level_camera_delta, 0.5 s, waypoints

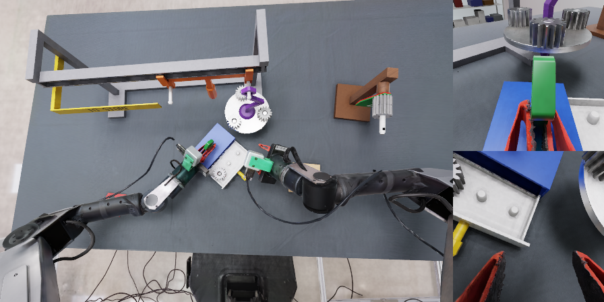R 56 630 78, -46 77 44, 33 -32 89, 51. L -94 650 115, 64 24 73, 75 1 -66, 10. Camera 717, -7 99 15, 100 7 0

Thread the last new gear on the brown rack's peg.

R378521446464512511501 L500500500500500500490
